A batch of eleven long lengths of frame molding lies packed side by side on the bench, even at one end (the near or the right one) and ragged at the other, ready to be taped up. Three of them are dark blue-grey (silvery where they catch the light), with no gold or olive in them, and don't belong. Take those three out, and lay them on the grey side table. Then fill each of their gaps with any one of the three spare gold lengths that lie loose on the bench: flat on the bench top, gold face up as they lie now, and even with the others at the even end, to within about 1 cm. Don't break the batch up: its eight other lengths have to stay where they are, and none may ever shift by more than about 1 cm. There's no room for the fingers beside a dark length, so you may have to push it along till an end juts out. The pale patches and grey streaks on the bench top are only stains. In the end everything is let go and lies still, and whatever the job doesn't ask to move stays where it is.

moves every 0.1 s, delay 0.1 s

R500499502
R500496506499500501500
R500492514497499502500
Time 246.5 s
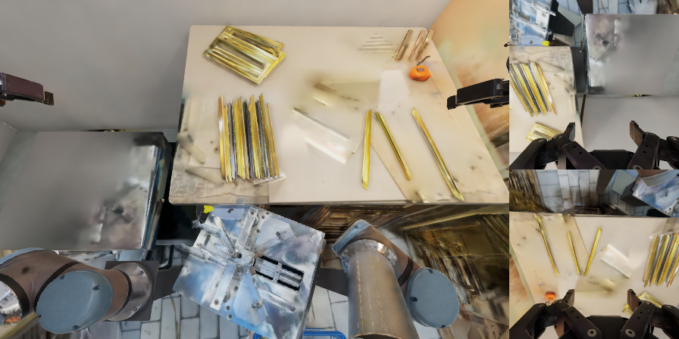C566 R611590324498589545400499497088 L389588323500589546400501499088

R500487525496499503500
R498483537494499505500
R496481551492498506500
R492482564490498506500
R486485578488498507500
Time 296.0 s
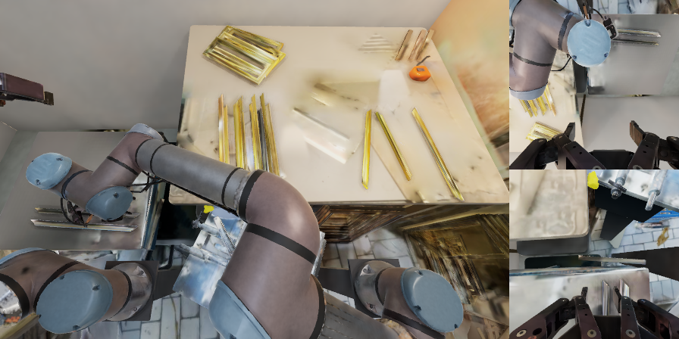C566 R397684293501600500493500400045 L389588323500589546400501499088

R552488550500521501500
R570488559500528501500
R587487565500533501500
R603488567500538501500
R618489564500541501500
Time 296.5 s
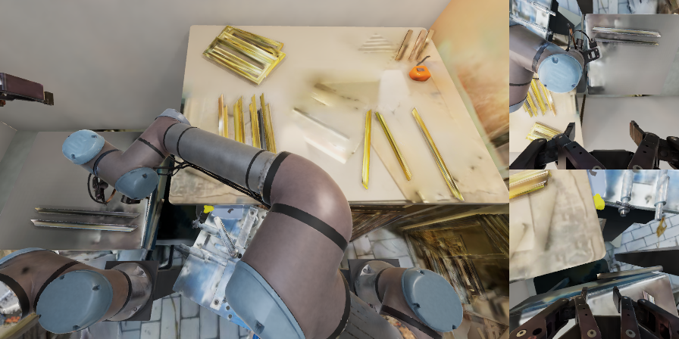C566 R416682309500600500468500405045 L389588323500589546400501499088

R595491548500533500500
R604493542500534500500
R612495534500537500500
R627497528501541500500
R603497520501533501500
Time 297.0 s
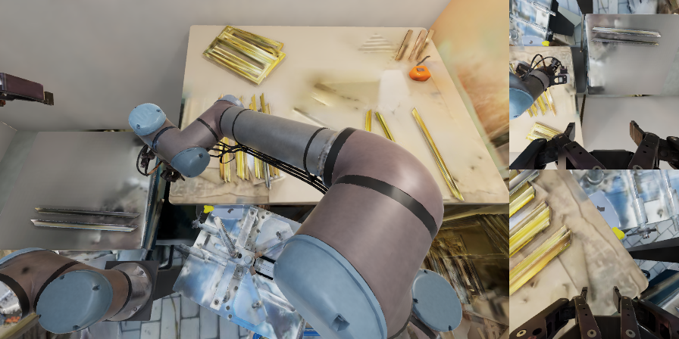C566 R449680323501600499434500425045 L389588323500589546400501499088

R609500511501535501500
R612502503501535500500
R619505494500538500500
R621507486500539500500
R616508479500538500500
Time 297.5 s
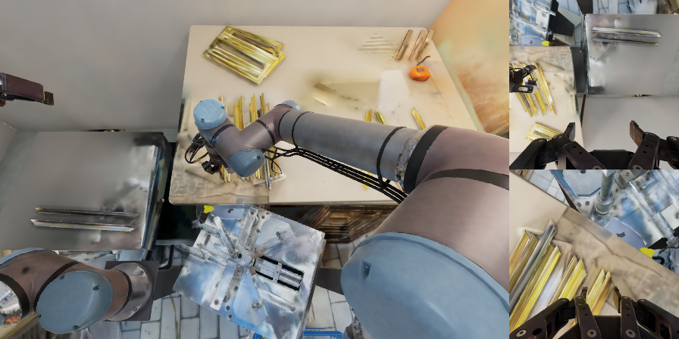C566 R483681325500600500411500455045 L389588323500589546400501499088

R604509474500535500500
R589509472500531501500
R571508474501525501500
R551506479501518501500
R532504486501512500500
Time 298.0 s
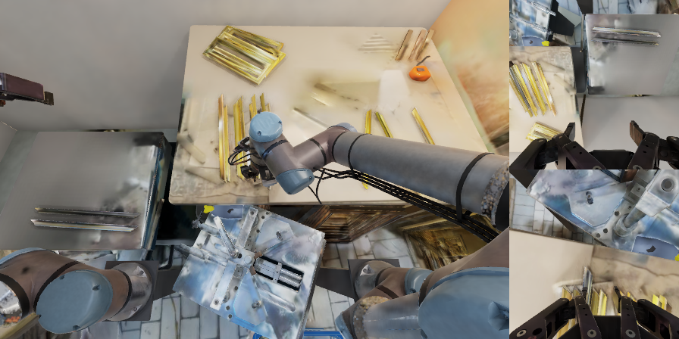C566 R511684317500600500401500486045 L389588323500589546400501499088

R518501492500507500500
R509500497500504500500
R505499499
R502499500
R501498500
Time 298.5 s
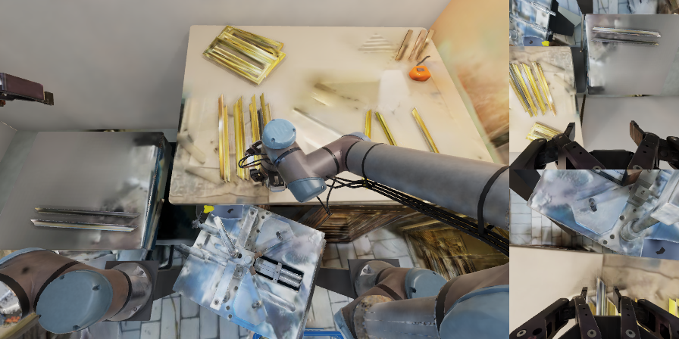C566 R515685315500600499400500491045 L389588323500589546400501499088

R501498501
hold
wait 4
R499507500
R499513500
R499519500
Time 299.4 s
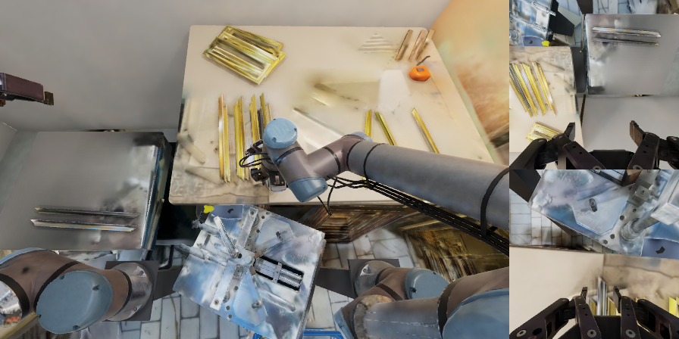C566 R516685315500600500400500492045 L389588323500589546400501499088

R499523499
R499519499
R500514499500499500460
R500508499500499500460
R500505499500499500460
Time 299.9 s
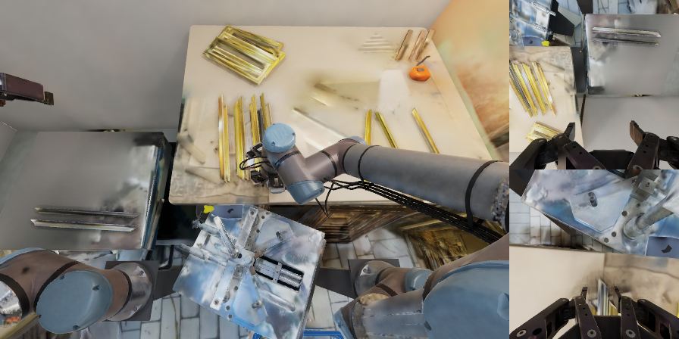C566 R516690315500600500400500492045 L389588323500589546400501499088

R499503499
R499502499500500500470
R499502499500500500482
R500502499500500500482
R500502499500500500482
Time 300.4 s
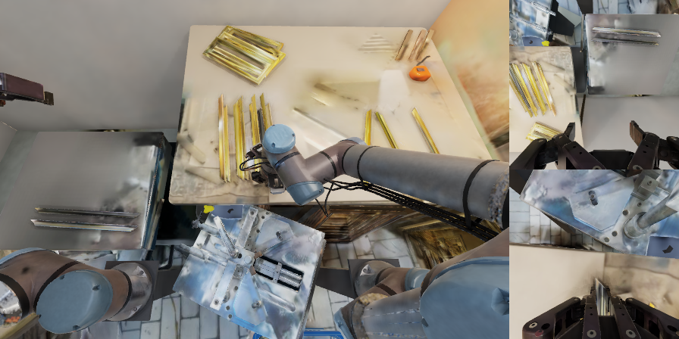C566 R515690315500600500400500491018 L389588323500589546400501499088

R500502499
R500501498
R500501498
R500501498
R500489498
R500476498
R494461497
R486447499
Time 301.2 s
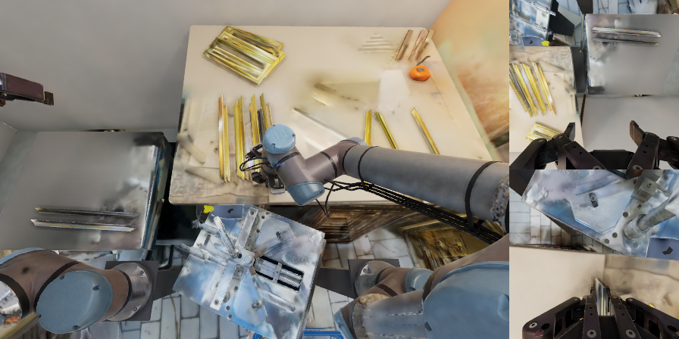C566 R516687315500600500400500491018 L389588323500589546400501499088

R478446498
R473448497
R470452496
R468454496
R475466497
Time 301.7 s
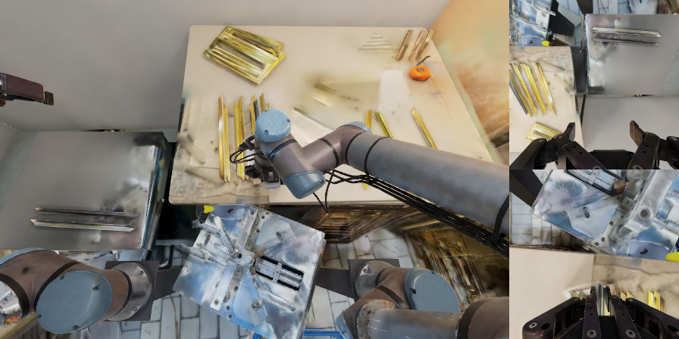C566 R509673314500600500400500491018 L389588323500589546400501499088

R482476498
R490485499
R494491500
R497494500
R498497500
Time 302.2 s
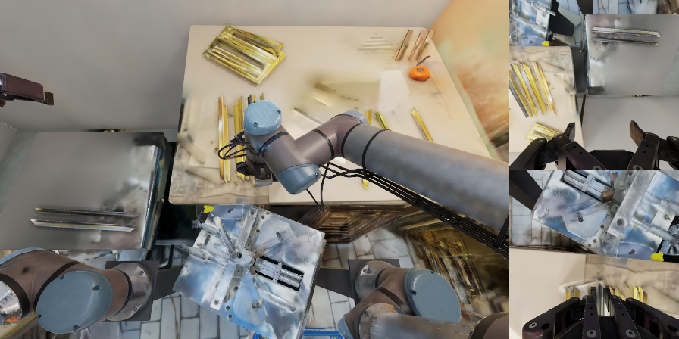C566 R504667314500600500400500491018 L389588323500589546400501499088

hold
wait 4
R498501502
R490500505499496500490
R476498511499491500490
R458497518499485499490
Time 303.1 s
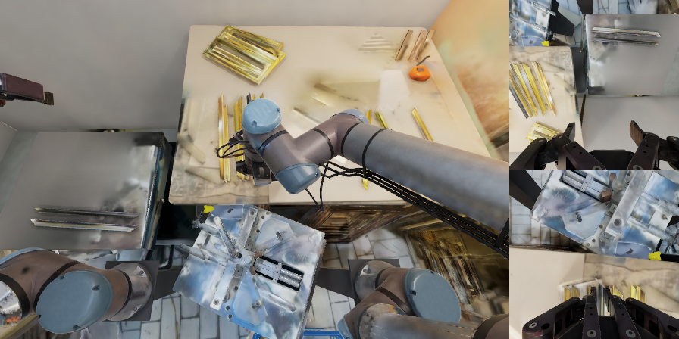C566 R503666314499600500401499490018 L389588323500589546400501499088

R439498524500478499490
R421499528500473499490
R404502528500467500490
R389507526500463500490
R376513520500459500490
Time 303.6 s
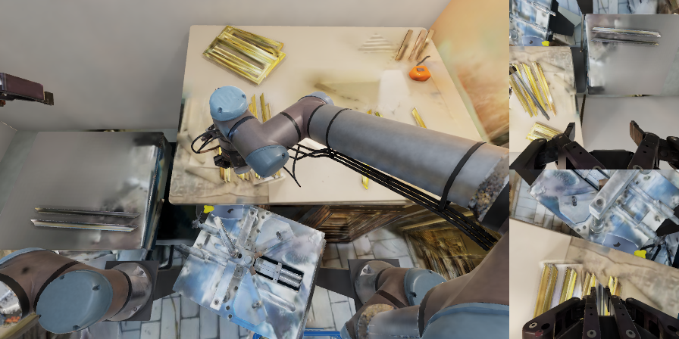C566 R481666322500600500407500464018 L389588323500589546400501499088

R366520511500456500490
R395518505500465499490
R392524496500464499490
R389529487500463499490
R380537477500459499490
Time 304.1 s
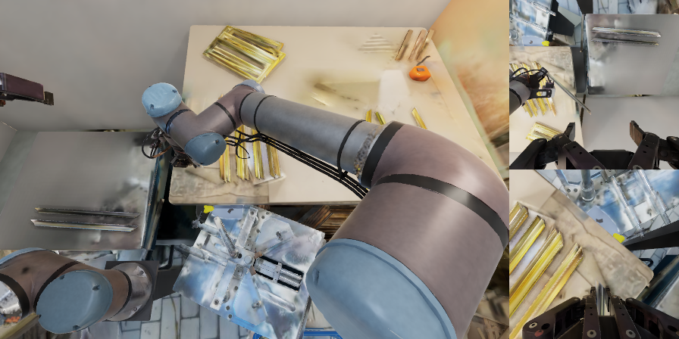C566 R446671326500600500428500430018 L389588323500589546400501499088

R405531479500468500490
R404536470500466500490
R407540462500466500490
R406545454500464499490
R409548447500464499490
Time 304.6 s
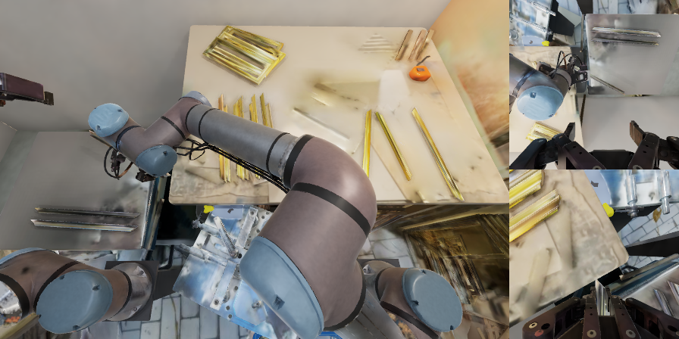C566 R415681318499600500459500409018 L389588323500589546400501499088

R418548445500466499490
R431544447500470499490
R446538454500475499490
R462529465500482499490
R476520477500488499490
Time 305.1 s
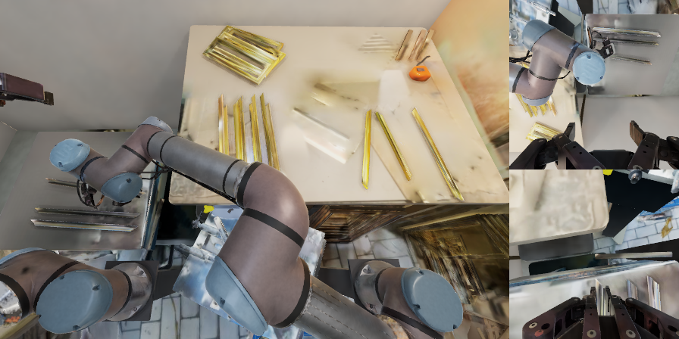C566 R393693303500600500489500401018 L389588323500589546400501499088

R487512486499493500490
R494508493499497500490
R498505496
R499504498
R500503498
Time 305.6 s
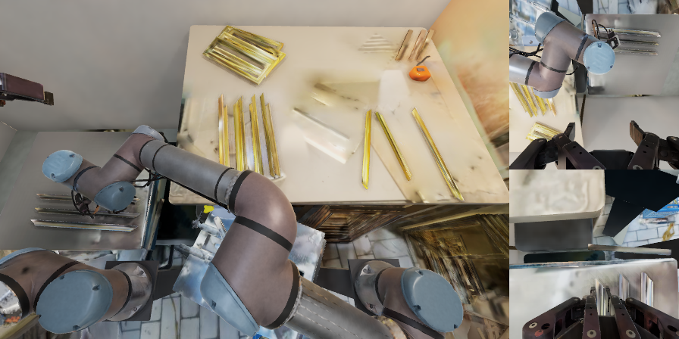C566 R389695300500600500495500400018 L389588323500589546400501499088

R500503499
hold
hold
hold
hold
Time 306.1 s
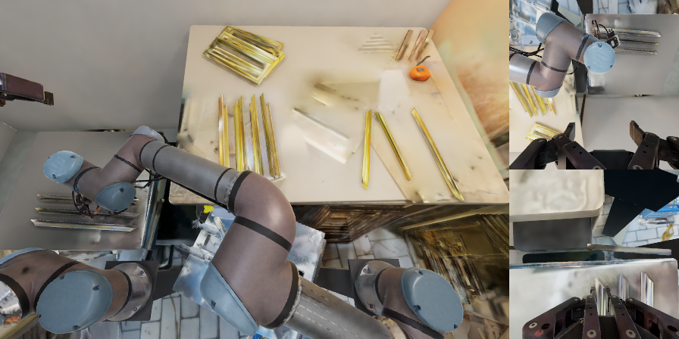C566 R389696300500600499495499400018 L389588323500589546400501499088

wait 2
R500505500
R500511500
R500513500
R500512500500500499522
R501509500500500499522
R501505500500500499522
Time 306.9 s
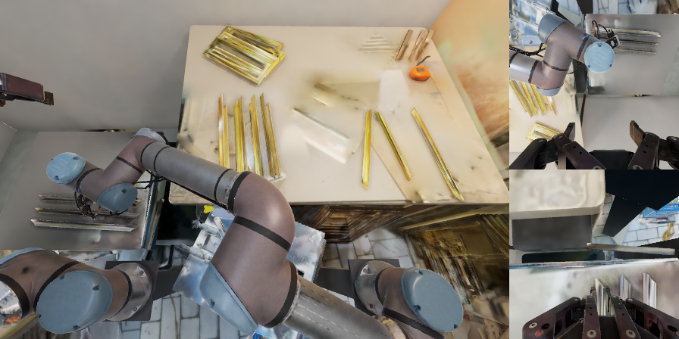C566 R389699300500600499495499400018 L389588323500589546400501499088

R500502500501500500522
R500501500501500500514
hold
hold
hold
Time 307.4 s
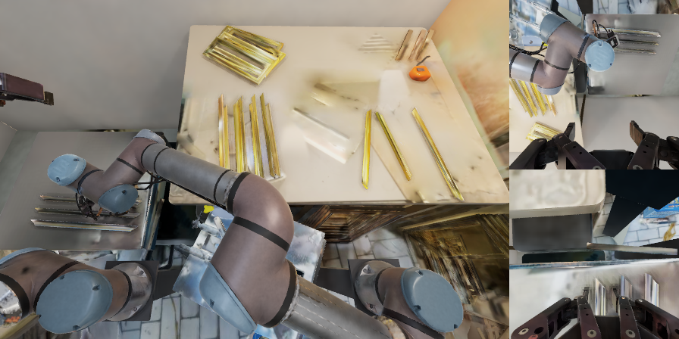C566 R389700300500600500495500400040 L389588323500589546400501499088

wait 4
R500488500
R500478500
R504469501
R508462503
R518456505
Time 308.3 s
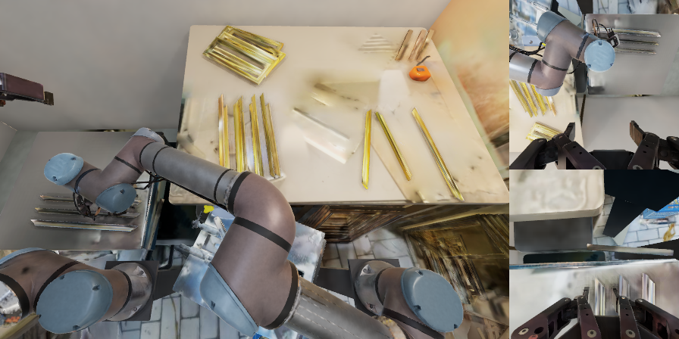C566 R390695299500600500495500400040 L389588323500589546400501499088

R528453508
R525464508
R519475506
R511486504
R506493503
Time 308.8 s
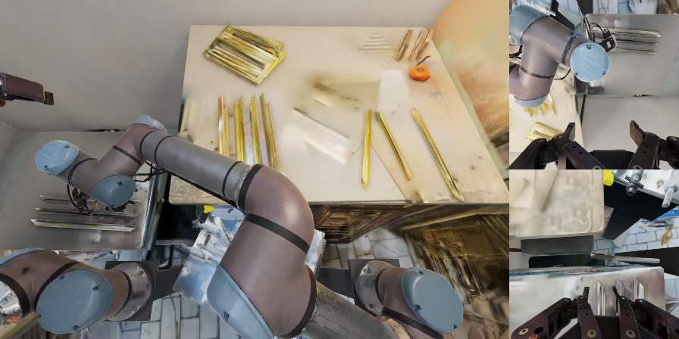C566 R396684301500600500495500400040 L389588323500589546400501499088

R503496502
R501498502
hold
hold
hold
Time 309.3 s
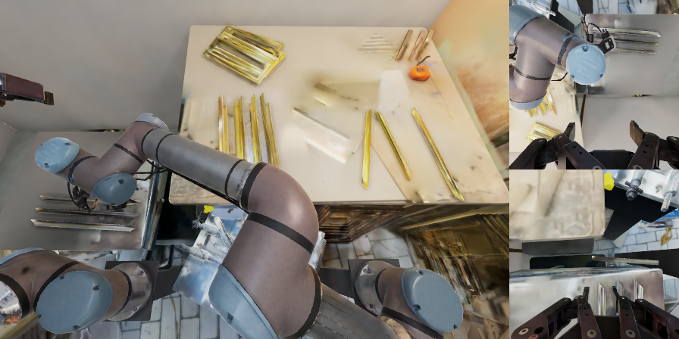C566 R397683301500600500495500400040 L389588323500589546400501499088

hold
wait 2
R504501506499501500500
R515500524499505500500
R533499552499510500500
R558496585500517500500
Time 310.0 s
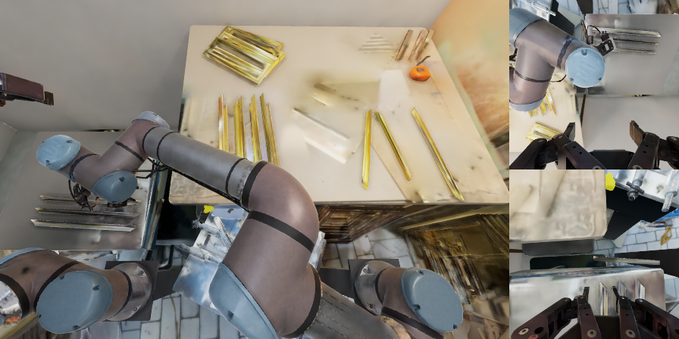C566 R399683305500600500493500400040 L389588323500589546400501499088

R586492617500524500500
R575493599500521500500
R600493616500526500500
R578494585500519500500
R610494604500526500500
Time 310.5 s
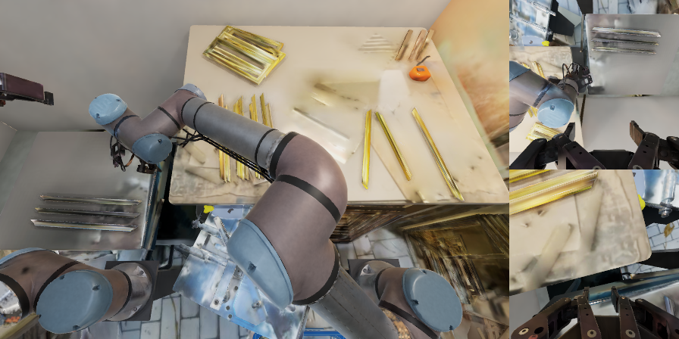C566 R422681336500600499471499404040 L389588323500589546400501499088

R587495578500520500500
R625494596500528500500
R599495572500522500500
R640495586500529500500
R611496564501523500500
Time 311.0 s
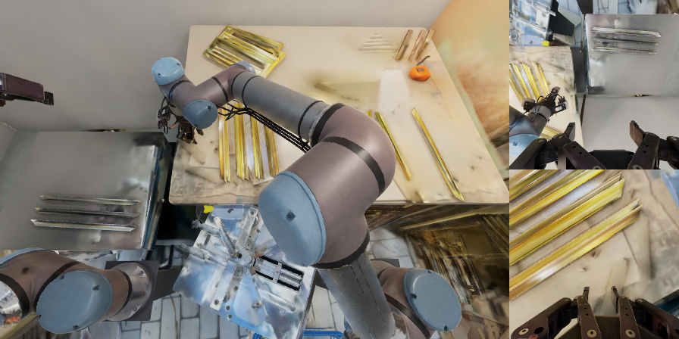C566 R454680362500600499448499415040 L389588323500589546400501499088

R652496572501531500500
R620497552501524500500
R661497554500532500500
R626498537500525500500
R663498533500532500500
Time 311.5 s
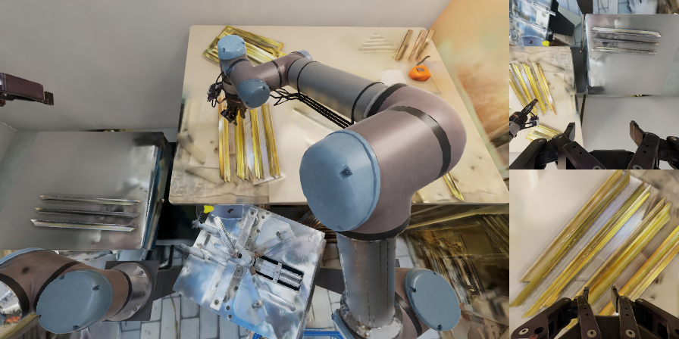C566 R496679381500600500426500433040 L389588323500589546400501499088

R626499521500525500500
R660500513500532500500
R622500506500525500500
R652502494500531500500
R615502491500524500500
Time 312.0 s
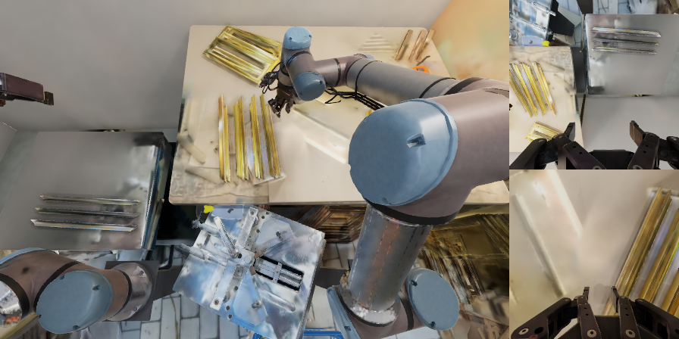C566 R538679386500600500409500458040 L389588323500589546400501499088

R639503477500530500500
R605503479500523500500
R624504465500529500500
R632506452500532500500
R606505458500526500500
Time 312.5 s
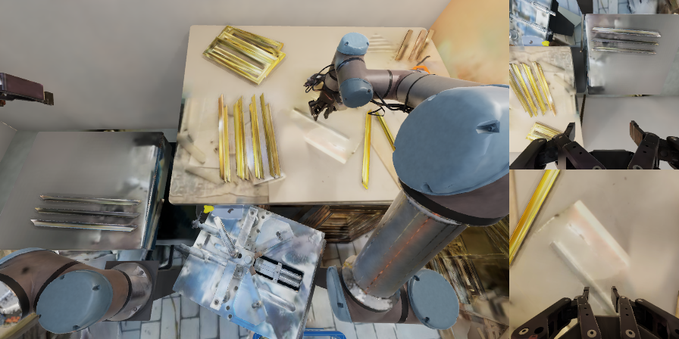C566 R576679379500600500401500485040 L389588323500589546400501499088

R607506448500528500500
R599507443500528500500
R592507440500527500500
R578507443500524500500
R557506454500519500500
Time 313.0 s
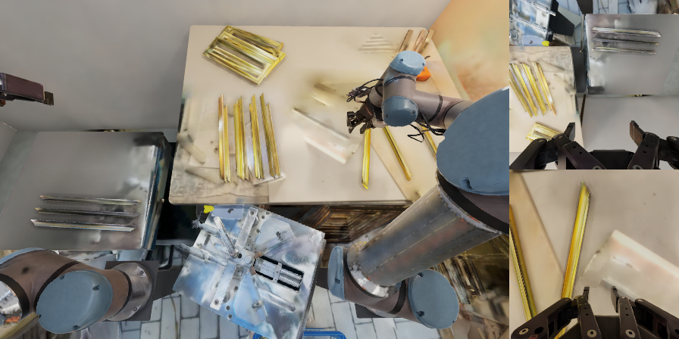C566 R607681363499600500401499514040 L389588323500589546400501499088

R536504469500512500500
R520502481500507500500
R510501490500504500500
R504501495
R502501497
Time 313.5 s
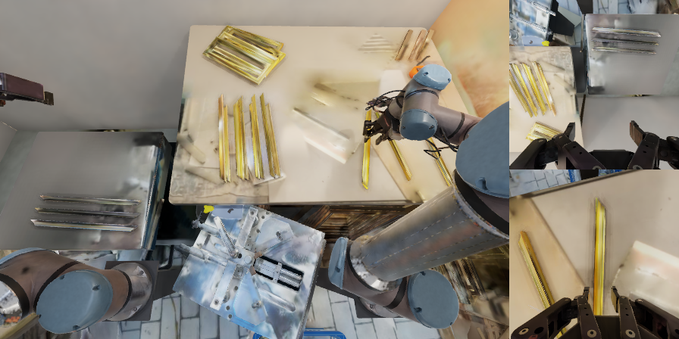C566 R616682356499600500403499524040 L389588323500589546400501499088

hold
hold
hold
hold
hold
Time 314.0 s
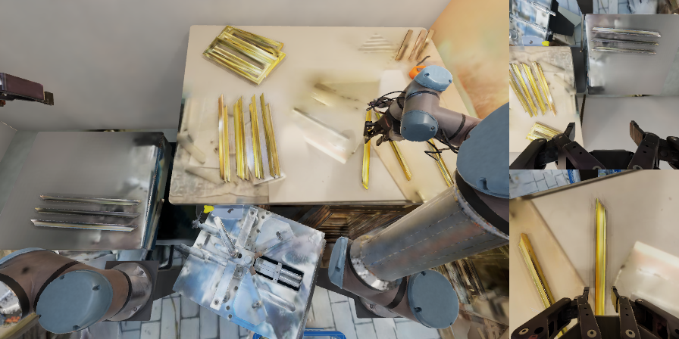C566 R616682355499600500403499525040 L389588323500589546400501499088

hold
R499506500
R499512500
R499517500
R499523500
R499525500
R499520500
R499514499500500500460
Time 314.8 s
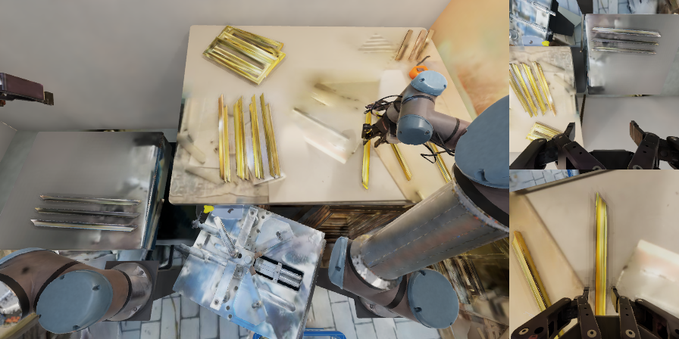C566 R616688355500600500403500525040 L389588323500589546400501499088

R499509499500500500460
R499505499500500500460
R499503500
R499502500499500500475
R499502500499500500480
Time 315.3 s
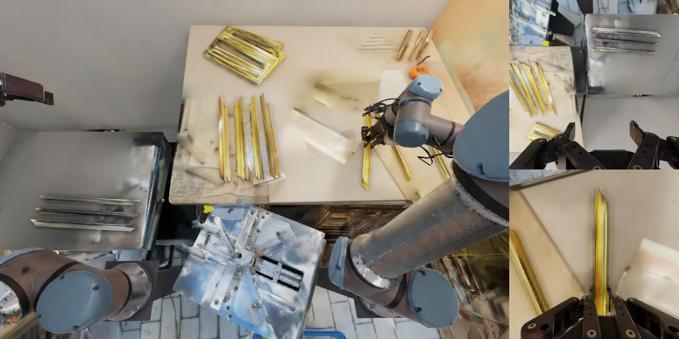C566 R616689355500600501403500525021 L389588323500589546400501499088

R499502499499500500480
R499502499499500500480
R499502499
R499502499
R499502499
R499502499
R499491499
R499480499
R493465497
R488451496
R481449494
R476451492
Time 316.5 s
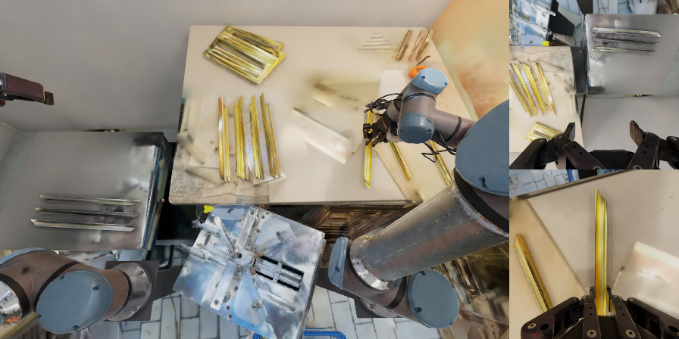C566 R614681354500600500403500525021 L389588323500589546400501499088

R473454490
R471457490
R478467492
R484478495
R491487497
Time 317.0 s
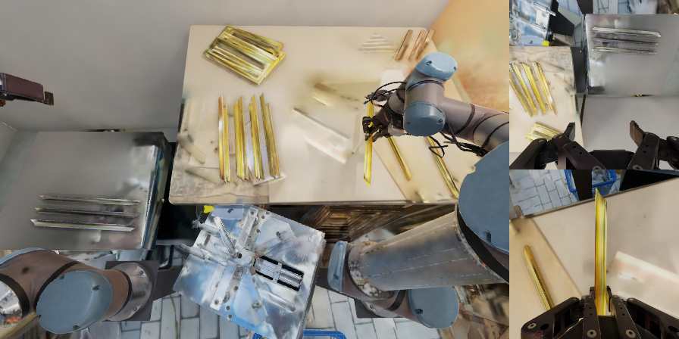C566 R607669352500600500403500525021 L389588323500589546400501499088

R495493499
R498496500
R499497500
R500498501
hold
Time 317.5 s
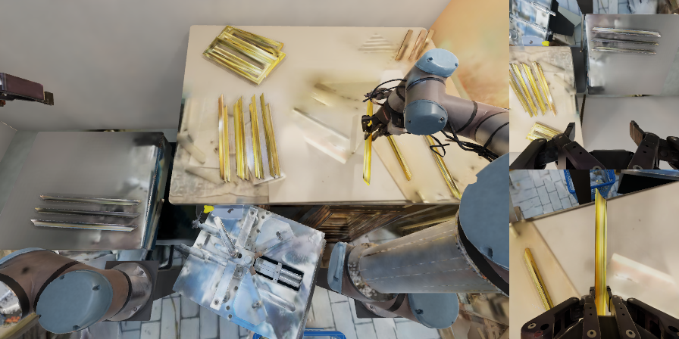C566 R605668351500600500403500525021 L389588323500589546400501499088

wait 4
R494501503
R477502513501497500490
R450505527501494500490
R416509540501490499490
R380514549502487499490
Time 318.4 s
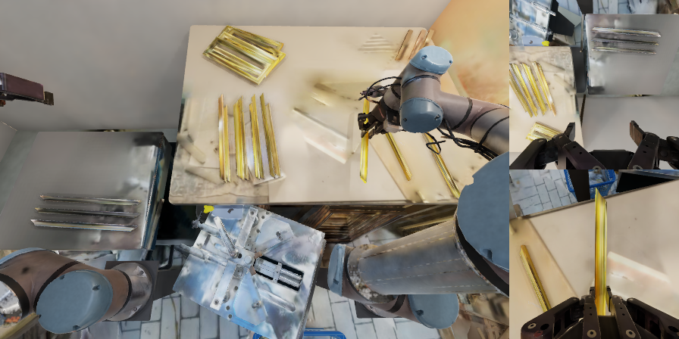C566 R598668356500600500402500522021 L389588323500589546400501499088

R397512540501489499490
R373516537501488499490
R351521529502486500490
R377518520501489500490
R356522511502487500490
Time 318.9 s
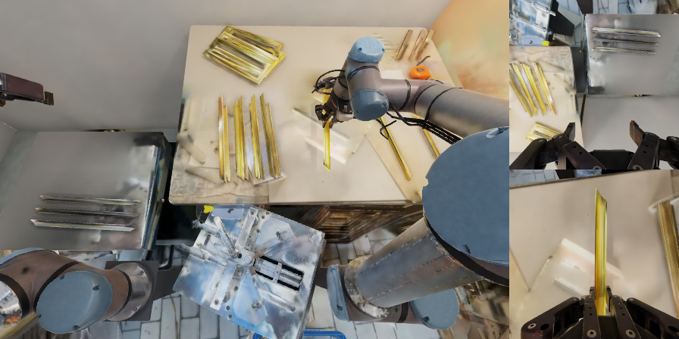C566 R561672368501600502400500509021 L389588323500589546400501499088

R394517504501491500490
R377521496501489500490
R371523487501489500490
R396520487501491500490
R400520482501492500490
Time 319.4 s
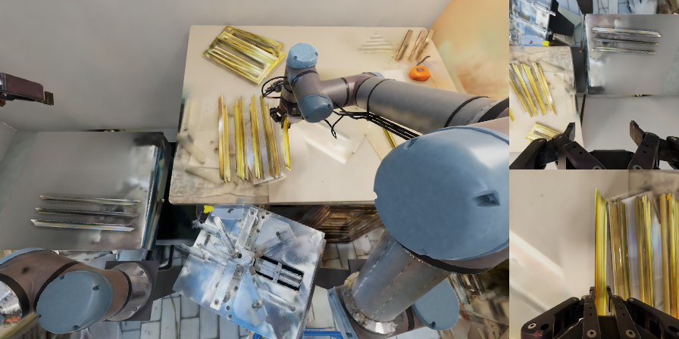C566 R524678369500600504400500497021 L389588323500589546400501499088

R423516483501494500490
R446512487501496500490
R466508491
R482505495
R492503498
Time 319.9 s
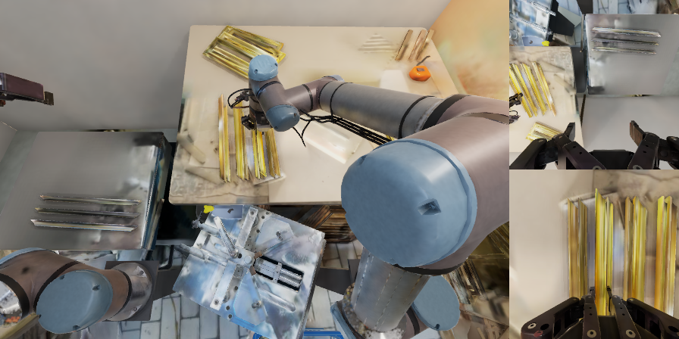C566 R505681365500600505400500492021 L389588323500589546400501499088

R496502499
R499502500
hold
hold
hold
